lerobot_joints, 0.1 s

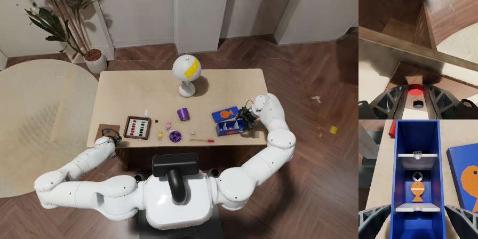R joints -13 -33 -16 -51 28 -20 70, 439 -390 64, -2 37 -93, 100 8 1, 79. L joints 51 -14 -11 -103 73 -7 -39, 420 391 16, 55 18 -82, -32 95 -1, 18. Camera -133 0 1251, 47 -3 -88, -6 -100 0
{"right_j1.pos": -12.6, "right_j2.pos": -32.7, "right_j3.pos": -15.8, "right_j4.pos": -50.8, "right_j5.pos": 28.3, "right_j6.pos": -20.5, "right_j7.pos": 69.8, "right_grip.pos": 93, "left_j1.pos": 50.7, "left_j2.pos": -13.7, "left_j3.pos": -11.2, "left_j4.pos": -102.7, "left_j5.pos": 72.6, "left_j6.pos": -6.6, "left_j7.pos": -38.8, "left_grip.pos": 21}

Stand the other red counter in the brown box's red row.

{"right_j1.pos": -12.6, "right_j2.pos": -32.8, "right_j3.pos": -15.8, "right_j4.pos": -50.8, "right_j5.pos": 28.3, "right_j6.pos": -20.6, "right_j7.pos": 69.7, "right_grip.pos": 89, "left_j1.pos": 50.7, "left_j2.pos": -13.7, "left_j3.pos": -11.2, "left_j4.pos": -102.7, "left_j5.pos": 72.6, "left_j6.pos": -6.6, "left_j7.pos": -38.8, "left_grip.pos": 9}
